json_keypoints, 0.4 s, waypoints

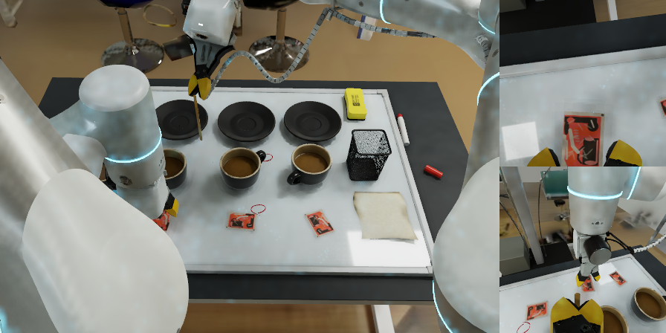R 703 122 277, -71 28 -65, 35 94 3, 4. L 577 212 59, 0 0 -100, 22 97 0, 44. Camera 68 42 831, 64 -3 -77, -3 -100 1
{"right": {"points": [788.0, 88.3, 354.8, 699.1, 110.9, 276.4, 707.6, 133.7, 277.2]}, "left": {"points": [577.0, 211.7, 179.2, 584.2, 242.8, 59.2, 569.9, 180.3, 59.3]}}

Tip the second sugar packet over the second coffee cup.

{"right": {"points": [787.9, 88.3, 354.9, 700.0, 112.9, 276.5, 706.9, 131.6, 277.2]}, "left": {"points": [577.0, 212.0, 155.7, 583.2, 240.2, 35.7, 570.1, 184.2, 35.7]}}
